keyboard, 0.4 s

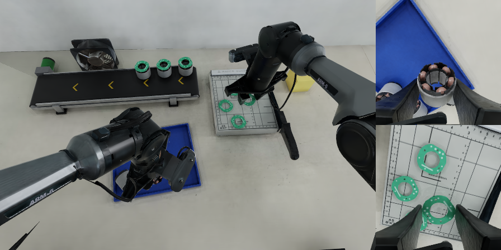R 172 541 367, -2 100 5, 95 0 30, 43. L -88 534 149, -8 100 1, -45 -2 -89, 43. Camera 589, 0 89 46, 100 0 0

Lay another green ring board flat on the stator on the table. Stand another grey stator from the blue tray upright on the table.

R> a1 x7 L> d5 f1 s2 i1 q1 l1 x6
